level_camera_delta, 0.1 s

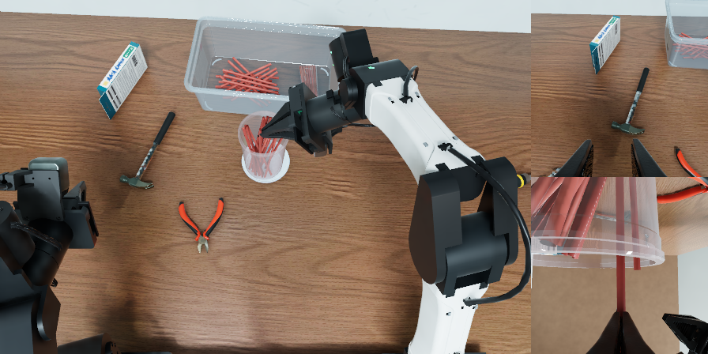R 4 689 387, -86 50 -5, 7 2 -100, 2. L -279 625 257, 0 48 88, 100 0 0, 23. Camera 858, 0 91 40, 100 0 0

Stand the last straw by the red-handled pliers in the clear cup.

R500518500496499499498 L500500500500500500501
